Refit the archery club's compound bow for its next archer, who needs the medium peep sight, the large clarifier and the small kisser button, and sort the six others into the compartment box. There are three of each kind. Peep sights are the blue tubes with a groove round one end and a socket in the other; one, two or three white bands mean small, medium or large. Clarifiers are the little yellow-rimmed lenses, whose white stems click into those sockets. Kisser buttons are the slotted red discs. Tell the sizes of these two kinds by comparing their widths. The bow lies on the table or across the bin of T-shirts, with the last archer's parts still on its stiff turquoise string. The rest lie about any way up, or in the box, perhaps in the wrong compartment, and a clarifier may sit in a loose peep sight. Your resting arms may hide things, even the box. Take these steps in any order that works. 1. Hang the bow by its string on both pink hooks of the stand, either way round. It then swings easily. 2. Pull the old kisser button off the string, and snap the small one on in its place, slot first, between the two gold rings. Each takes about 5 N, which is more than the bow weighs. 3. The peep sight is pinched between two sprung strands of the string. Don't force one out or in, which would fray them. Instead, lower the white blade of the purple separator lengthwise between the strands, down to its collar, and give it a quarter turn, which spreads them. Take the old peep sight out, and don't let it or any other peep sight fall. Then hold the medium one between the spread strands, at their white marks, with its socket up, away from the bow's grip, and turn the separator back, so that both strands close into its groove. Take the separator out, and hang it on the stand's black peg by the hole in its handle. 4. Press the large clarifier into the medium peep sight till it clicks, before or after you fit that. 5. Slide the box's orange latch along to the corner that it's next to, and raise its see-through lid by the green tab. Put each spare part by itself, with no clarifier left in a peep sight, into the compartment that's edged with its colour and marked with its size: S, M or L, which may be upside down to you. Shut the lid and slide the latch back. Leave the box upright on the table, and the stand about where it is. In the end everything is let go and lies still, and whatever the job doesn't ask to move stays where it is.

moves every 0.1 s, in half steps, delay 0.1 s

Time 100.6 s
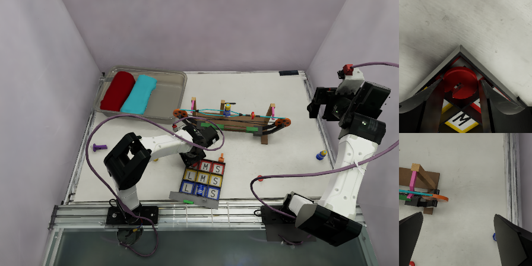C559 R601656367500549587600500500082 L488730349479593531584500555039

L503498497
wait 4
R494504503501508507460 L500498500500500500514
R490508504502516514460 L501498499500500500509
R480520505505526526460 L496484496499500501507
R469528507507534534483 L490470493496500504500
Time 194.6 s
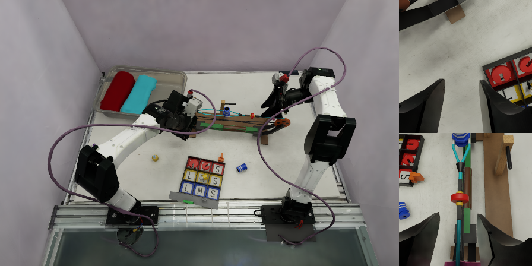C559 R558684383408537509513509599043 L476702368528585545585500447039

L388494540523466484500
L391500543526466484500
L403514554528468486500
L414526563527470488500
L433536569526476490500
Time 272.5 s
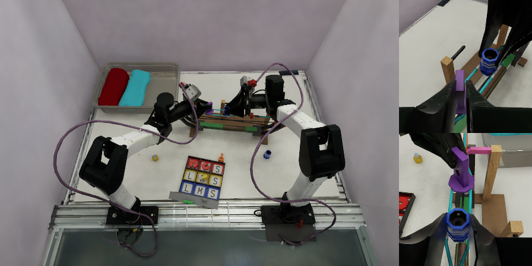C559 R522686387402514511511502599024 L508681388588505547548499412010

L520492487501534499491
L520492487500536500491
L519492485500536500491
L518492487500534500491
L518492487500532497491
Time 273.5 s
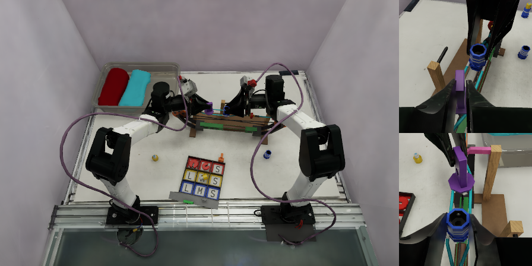C559 R522686387402514511511502599024 L508681388597506522522498403010

L516488488501530499491
L516488488503530497491
L515488489503528497491
L515486489503528497491
L515486489503528497491
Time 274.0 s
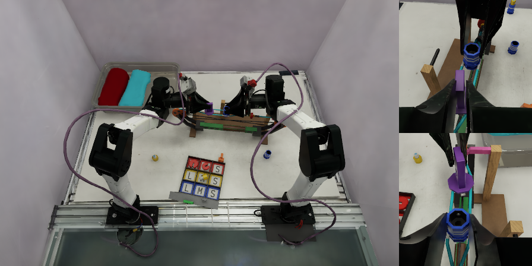C559 R522686387402514511511502599024 L508681387599506511511498401010

L513486491503528497491
L513486491503526497491
L512486489503526497491
L513486491503524497491
L512484492503524497491
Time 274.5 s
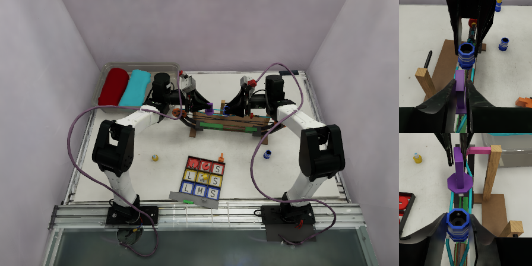C559 R522686387402514511511502599024 L508681387600506500500497400010

L512484492504522496491
L512484495504520496491
L510482496507518496491
L511482498507516496491
L511482498507514496491
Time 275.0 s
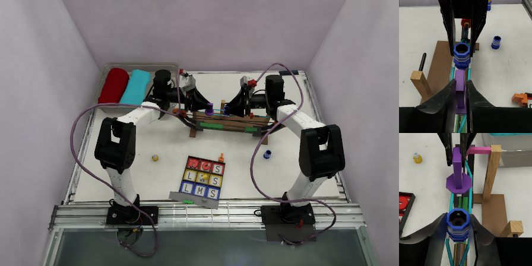C559 R522686387402514511511502599024 L508681386600506493493496400010

L511482498507512496491
L511482498507510496491
L511482500506508495491
L511482500507506496491
L508482500507504496491
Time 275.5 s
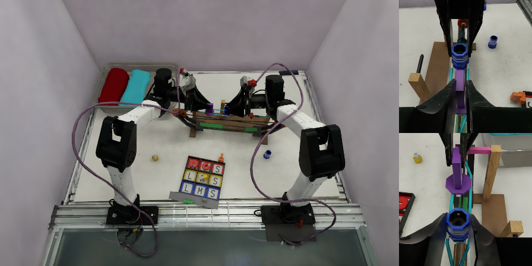C559 R522686387402514511511502599024 L508681386599505489489497401010

L507482502506502497491
L504484502506502497491
L503486500
L503492500
L501496499
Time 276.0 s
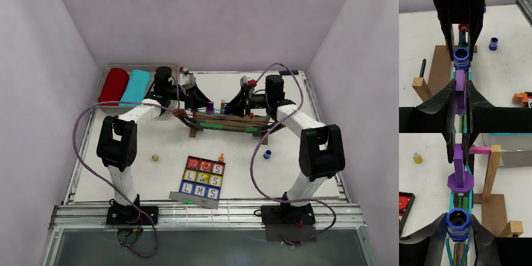C559 R522686387402514511511502599024 L508679387599504488488499401010

hold
hold
hold
R500500500500500500516 L501492499
R500500500500500500516 L500484497497500500491
R500500500500500500516 L497468497496500501491
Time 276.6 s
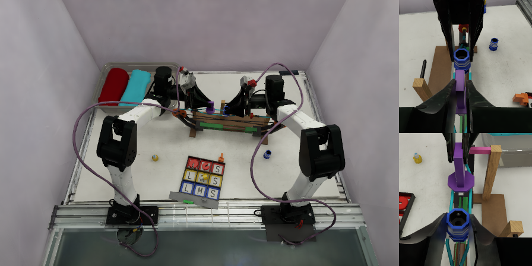C559 R522685388402514512512501599037 L508679387599504488488500401010

R499502496 L495456494494500503491
R506498489493498498500 L490446493491496505491
R512492484492496500500 L485444489491494508491
R525480480490496498500 L483456478487486515491
R534460477492496500500 L483464472486480523491
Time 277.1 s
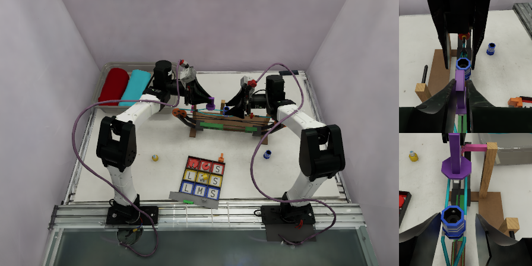C559 R524687388402515513514503599039 L508672387599506488489494401010

R542442469493496498500 L476482462486476532491
R547430460494496497500 L474496454486474538491
R548440440491498490500 L466514442484476542491
R546454423486500485500 L456526434482478546491
R551470405480506478500 L448538426481480553491
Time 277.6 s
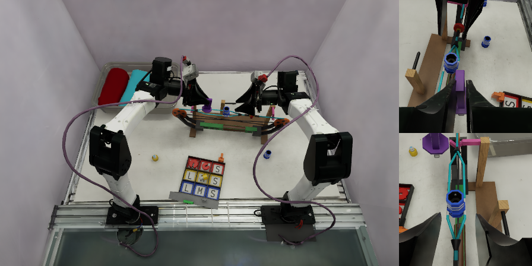C559 R534677384404521517518501598039 L505669380597523499503484401010

R561482398479512471500 L443548420478480558491
R574502397478518464500 L441568413470476565491
R584518396479518459500 L440584411463472569491
R588544403479520457500 L440600414459468573491
R590568409478522455500 L436616415456462576491
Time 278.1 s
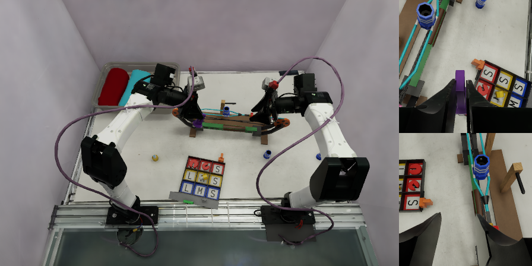C559 R548675370413541527530501595039 L499677367584553505522474406010

R590594420475524455500 L425628412454460580491
R589608429474524456500 L413628408457458583491
R580614445475524458500 L401612409465460586491
R571616459478526461500 L391598408471460587491
R554614473482522465500 L382586410479464587491
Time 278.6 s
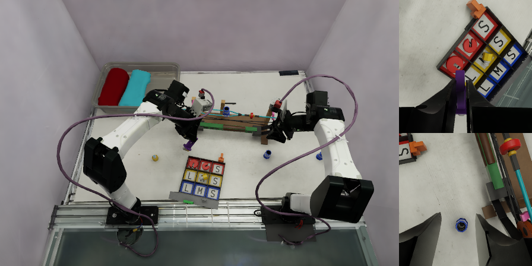C559 R564693358433565535546501589039 L490698353552585502552470420010

R542606489489520470500 L374580412483464588491
R531594499490518477500 L379582424488470582491
R521584502491516481500 L387584433488472573491
R513566502491512487500 L402586443487476560491
R507556499491510490500 L413582450487480550491
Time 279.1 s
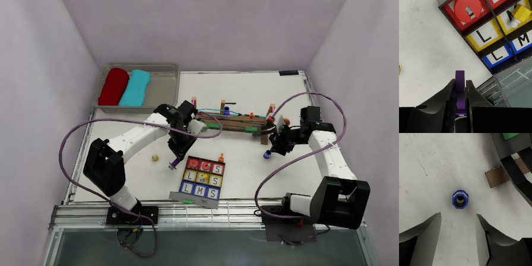C559 R571711356448577536554497584039 L475713340514599499573489432010

R502544496489508494500 L425574457487484542491
R496542490487506498500 L434570460488488538491
R492532488487504501500 L446562468490492531491
R492522488489502502500 L456554473492494524491
R491516490490502504500 L464548479493498520491
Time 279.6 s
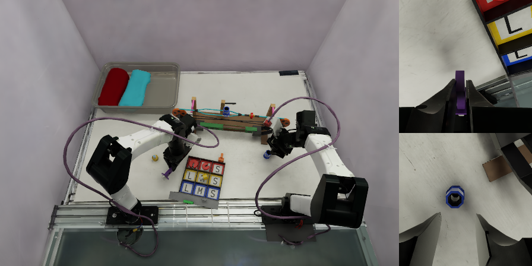C559 R572716356453580537556495583039 L468723335499600493579497438010

R491514490488502505500 L468544480495500515491
R489514488488502505500 L470542482495500515491
R488514487488502505500 L470538482494500514491
R489512488488500505500 L470534482494500514491
R491508490493500504500 L468532477494500514491
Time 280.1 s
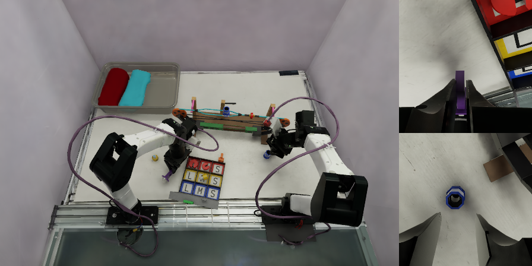C559 R572717356453581535557497582039 L468729336498600493579497439010

R495504491494500503500 L467530476494502514491
R496500493 L466528474492502515491
R497498494 L466522474492502515491
R496498496 L467518476492502515491
R497498497 L466514477492502515491
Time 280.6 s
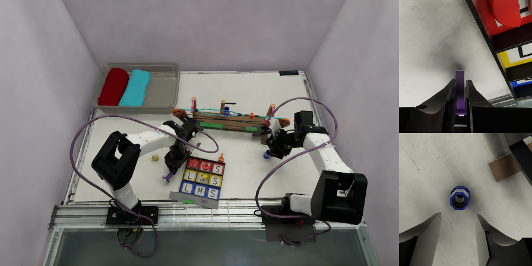C559 R571718355452581533557500582039 L468732335498600493579498439010

L466512477492502515491
L464512476492502515491
R499496501 L464510476492502515491
R499496501 L468508477492500512491
R499496501 L471508480494500511491
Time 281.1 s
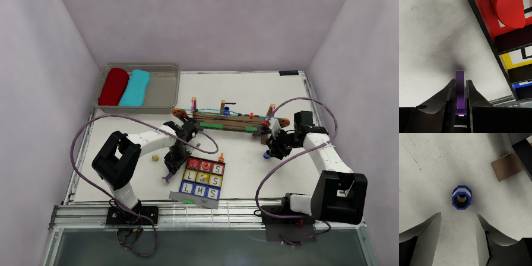C559 R571718354452581533557500582039 L467733335496600492579499439010

R500496503 L479506486494500508490
R500496503 L489502494
R500498503
R500498503 L503498503
R500498503 L503498503
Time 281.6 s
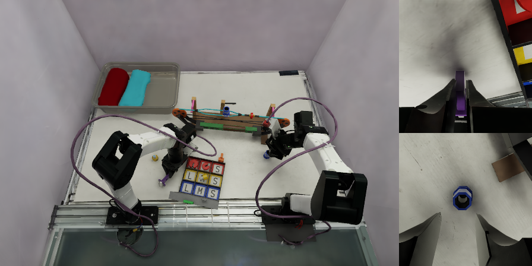C559 R571718354452581533557500582039 L464733332491599490579501439010

L503498503
L503498503
R500498503 L504498502
L504498502
R500498503 L504498502
L504498502
L504498502
R500506508503500500506 L504498502501500499539
R497512514504498499506 L503498503501500499539
R495524518506498500505 L503498503501500499534
R494536517 L503498503
R494544508499498501500 L500486500
R494544505 L497476497499500501500
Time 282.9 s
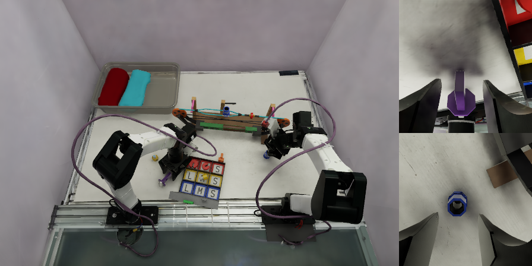C559 R570720356451580535555498583045 L464734332491599489579501439047

R494538505 L496456496
R494534505 L496436496
R494532503 L496422498500490500500
R496530501 L493412501500480497500
R496530498493502501500 L488414511500456497500
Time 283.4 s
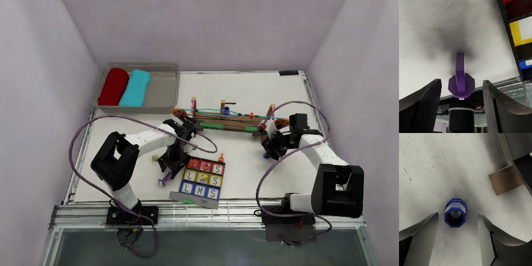C559 R569724357451580535554497584045 L464725332490599488580501440047

R496530496493502501500 L481422520500436497500
R497526494492504500500 L476444527500420497500
R499520493494504500500 L477464532502412496500
R502516496494504500500 L476480536502406496500
R503516494494504500500 L476488539502402496500
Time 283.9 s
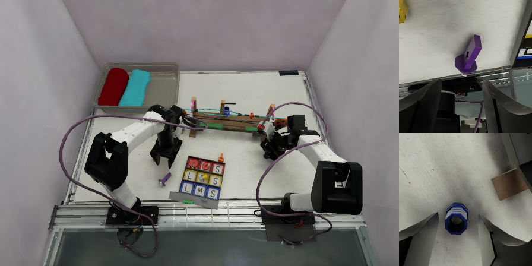C559 R568726358450580534554498584045 L459717339496599485598501479047

R503516494494504500500 L474490546502400496500
R503516494494504500500 L471492548502400496500
R503514494494504500500 L469496552502404496500
R504510496 L468502554502406496500
R504504499 L471516554503416497500
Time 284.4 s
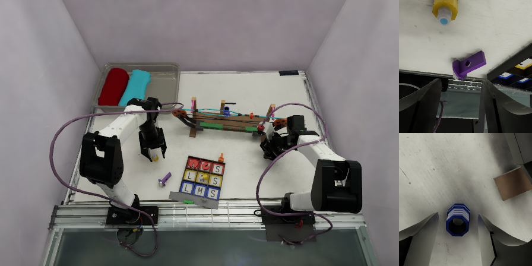C559 R568728357450580533555500584045 L451716347505599485593501537047

R503502500 L474526554504426496500
L477534546504440496500
L481540536504450496500
R504502499 L485538519500464497500
L490534504497474497500
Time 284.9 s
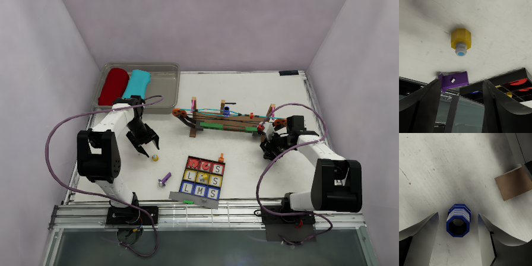C559 R568728357450580533555500583045 L445720355511599489574500567047

L496522501497484497500
L499516499499488499500
L501512499500492497500
L501510499500494497500
L501510499499494499500
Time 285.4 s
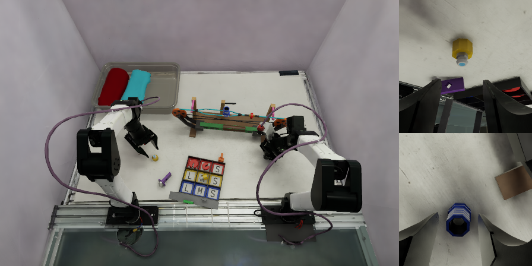C559 R568728357451581533555500583045 L444722356512599489571500571047

L500510497
L500510497
L500508497
hold
hold
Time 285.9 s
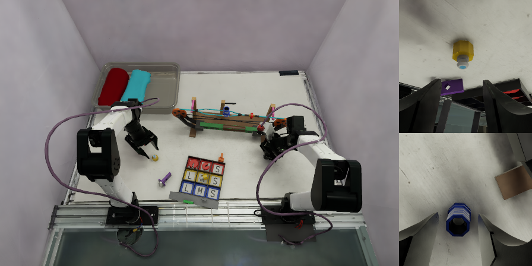C559 R568728357451581533555500583045 L444723355512599488569500572047

hold
hold
hold
R500498500500498500460 L501502499501512501500
R500498500500498500460 L501504499501522501500
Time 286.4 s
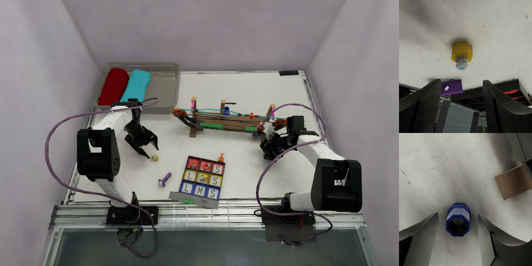C559 R568728357451581533555500583034 L444723356512599488569500573047

R500498500500498500465 L503510503501532501500
R499500499500500500477 L503514506503540503500
R499500499500500500477 L507524510506534503500
R499500499500500500476 L506528516510524502500
R502490493497500500490 L504530516510514502500
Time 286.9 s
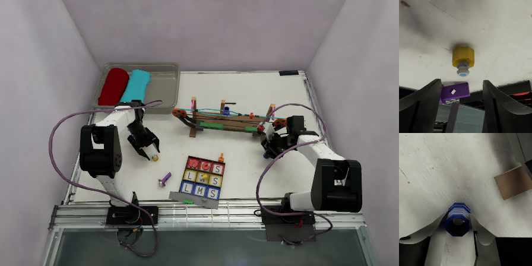C559 R568728357451581533555499584024 L445727355512598486577500564047

R505482487 L501534507506510503500
R505464485494500500490 L501534501503508503500
R502444485 L501532501503508503500
R486426494 L501526499503508503500
R473414503501500499490 L501522499503508503500
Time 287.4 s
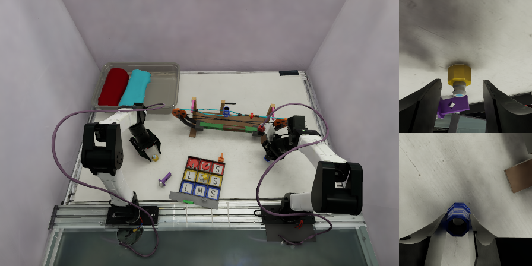C559 R569724354451582529555503584024 L445733355512598486577499563047

R449418506 L501514499503508503500
R429424505499500499490 L501508499501508504500
R409430502500500500490 L501504501503508503500
R398428498500502500490 L501502499501508504500
R387430498504502502490 L500502500501508504500
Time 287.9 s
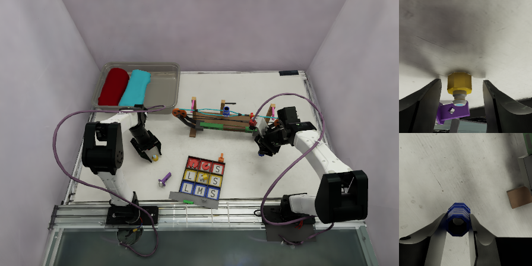C559 R555713353450583525548502588024 L446735355512598487578499563047

R380434499506502503490 L501502499500508503500
R376450497507500502490 L501500499500508503500
R371460499507500502490 L499500499
R368474499508500503490
R366482496508500506490
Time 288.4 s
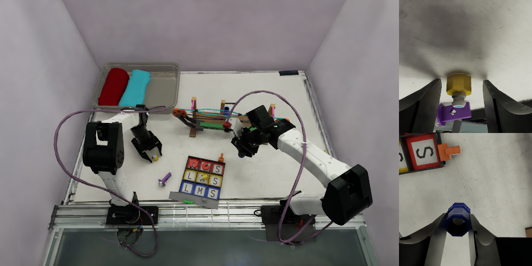C559 R531707348449584519538502593024 L446735355510599486580500560047

R367484489510502507490
R366480484511502509490
R364478476512502513490
R365478469512502513490
R367484462512502516490
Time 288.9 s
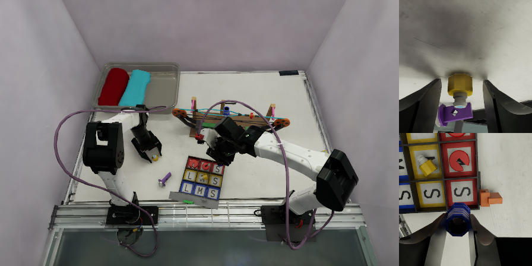C559 R509710338449585515529501596024 L446735355510599486580500560047

R369488458511502517490
R380496458508502517490
R387498460508504517490
R399498467508504517490
R408496471508504517490
